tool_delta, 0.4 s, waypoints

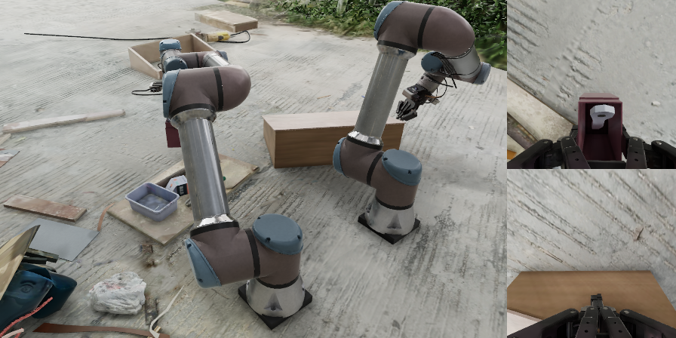R 598 735 1492, -50 87 -5, 10 0 -99, 0. L -296 708 1426, 0 100 0, -4 0 100, 52. Camera 845, 0 54 84, 100 -1 0

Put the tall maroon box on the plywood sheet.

R500500500499499500501 L425432475500500407460
